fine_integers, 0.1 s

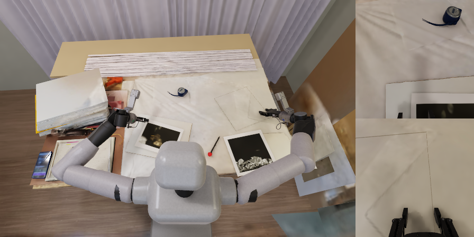R 552 -535 18, 64 36 -68, 40 -91 -11, 47. L 448 241 78, 45 -24 -86, -28 -95 12, 47. Camera -149 19 1083, 52 1 -86, 1 -100 -1
55170,-53460,1769,-26211,-4791,-10912,4674,44820,24069,7838,28397,-3595,7347,4689

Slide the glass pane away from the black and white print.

53461,-51507,1563,-26413,-4148,-10815,4688,44812,24067,7825,28393,-3605,7334,4694
